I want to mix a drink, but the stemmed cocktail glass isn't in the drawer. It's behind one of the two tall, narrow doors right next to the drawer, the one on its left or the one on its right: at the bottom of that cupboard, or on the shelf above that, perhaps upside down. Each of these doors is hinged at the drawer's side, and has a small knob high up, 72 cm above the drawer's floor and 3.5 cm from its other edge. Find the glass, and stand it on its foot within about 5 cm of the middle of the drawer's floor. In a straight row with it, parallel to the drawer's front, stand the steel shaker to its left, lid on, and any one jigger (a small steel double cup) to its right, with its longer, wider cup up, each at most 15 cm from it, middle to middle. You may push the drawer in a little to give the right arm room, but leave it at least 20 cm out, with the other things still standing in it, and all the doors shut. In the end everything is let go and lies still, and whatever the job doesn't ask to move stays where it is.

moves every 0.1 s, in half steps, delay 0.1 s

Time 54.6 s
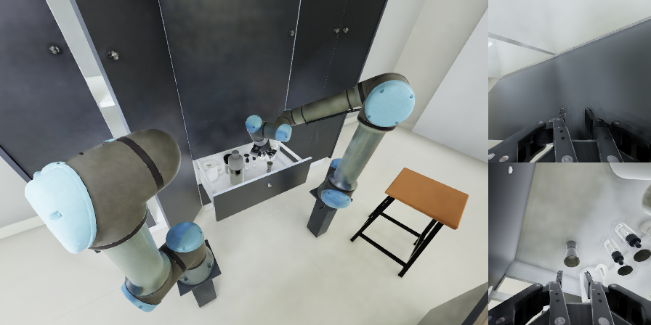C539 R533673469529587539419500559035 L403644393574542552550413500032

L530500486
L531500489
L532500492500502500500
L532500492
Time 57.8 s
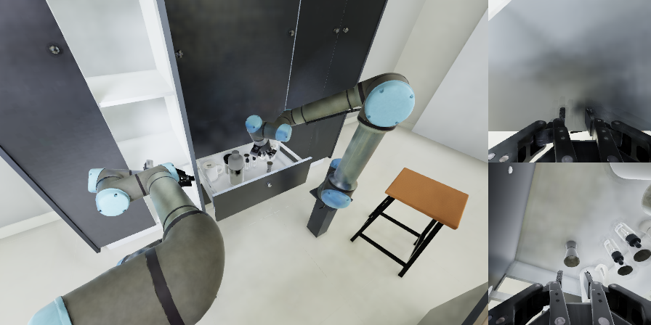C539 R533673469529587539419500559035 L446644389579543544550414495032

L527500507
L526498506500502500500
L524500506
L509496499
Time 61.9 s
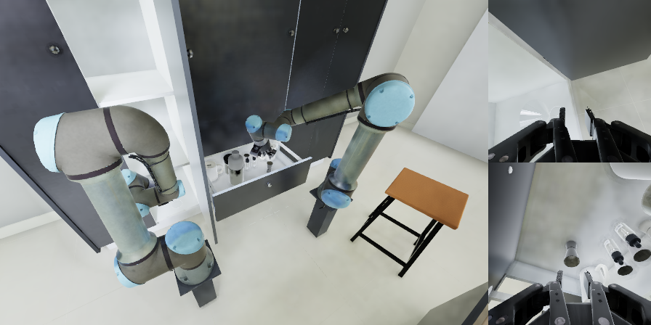C539 R533673469529587539419500559035 L398707421523587543525537411032

L496508500
hold
hold
hold
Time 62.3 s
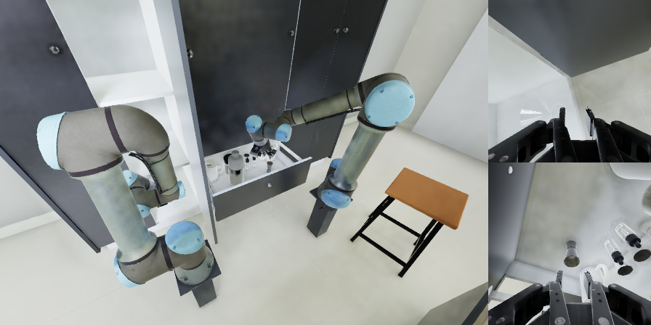C539 R533673469529587539419500559035 L397709421522588543522539410032

hold
L495502507502502505500
L483510519505508515500
L467522536510516528500
L455532551514524538500
L447534558516526544500
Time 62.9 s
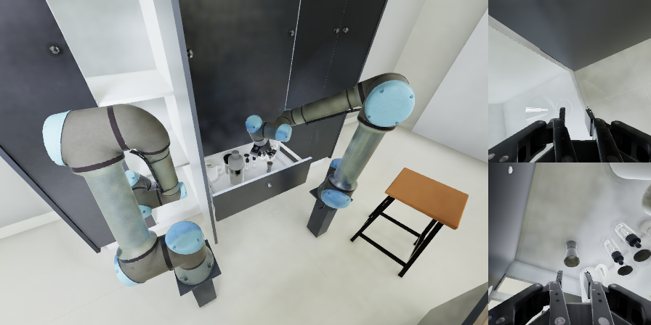C539 R533673469529587539419500559035 L394711425514588546511544411032

L448532556516526546500
L455528551513522542500
L465522542511518535500
L478514528508512523500
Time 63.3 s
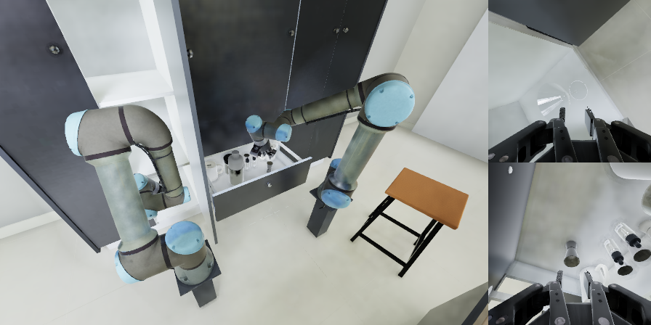C539 R533673469529587539419500559035 L384717436497584554482552417032

L488506512504506510500
L497500503
hold
hold
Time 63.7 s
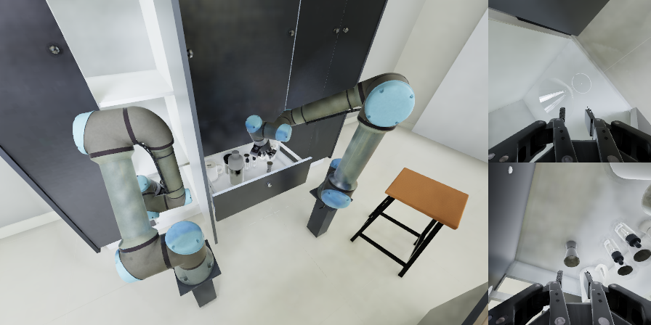C539 R533673469529587539419500559035 L383718437494583555477553418032

hold
L504510506
L508520512
L510528517
L509526515
L506526516
L501526518
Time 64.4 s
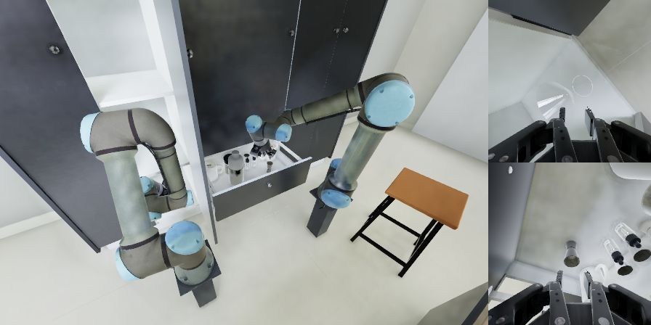C539 R533673469529587539419500559035 L384723439494583555477553418032

L499528519
L499528519
L499528517
L499524519
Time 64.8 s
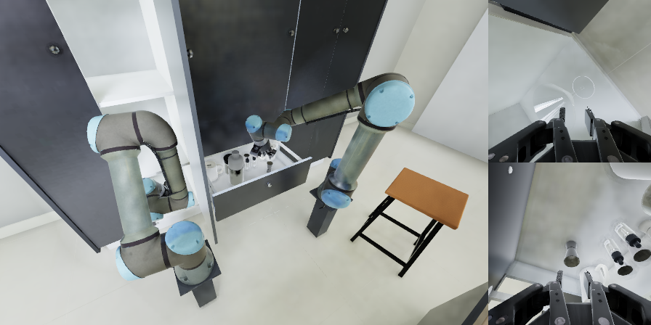C539 R533673469529587539419500559035 L384728443494583555477553418032

L498520514
L499516513
L501516509
L500512506499500502468
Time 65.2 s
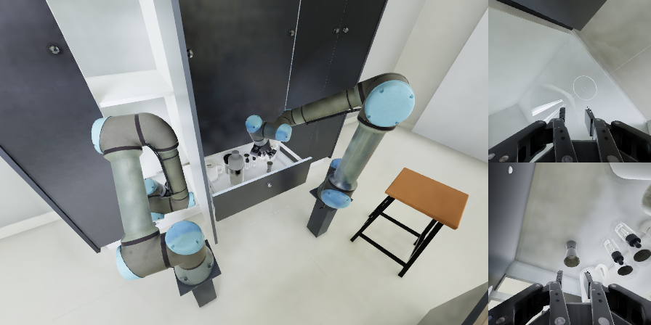C539 R533673469529587539419500559035 L384731445494583555477553418032

L500508504499500502468
L499502502500500500469
L501502503500500500485
L502502501500500500492
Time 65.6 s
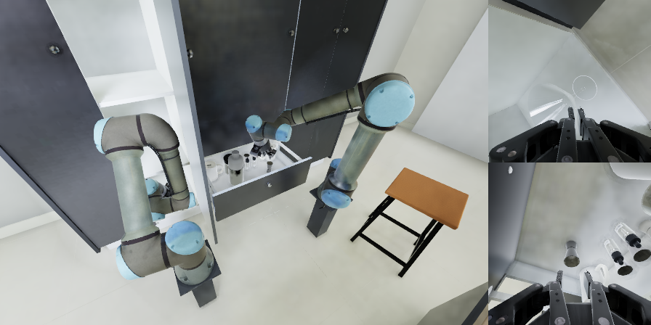C539 R533673469529587539419500559035 L384732446494583555477553418009

L500502500500500500492
L500502500500500500492
hold
L500492500
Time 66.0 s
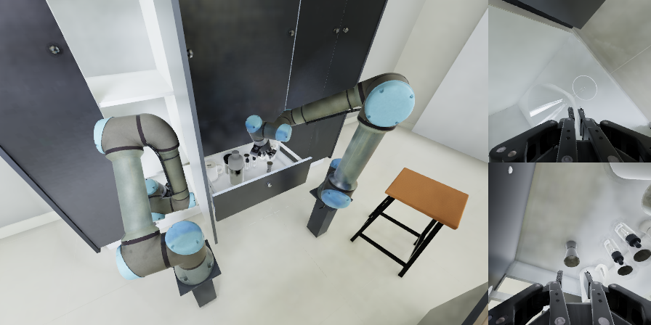C539 R533673469529587539419500559035 L384732446494583555477553418009

L501482498
L503474493
L506470490
L508470486
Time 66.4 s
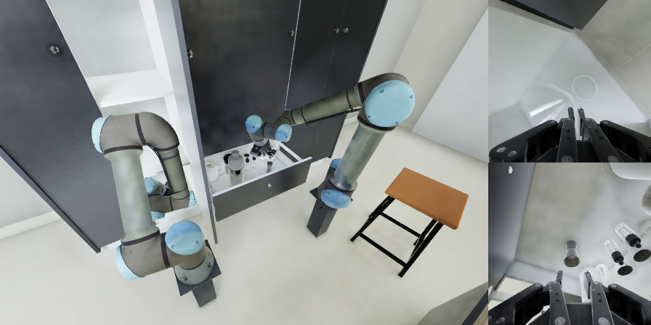C539 R533673469529587539419500559035 L384729445493583555477552418009

L508468486
L504480491
L503490497
hold
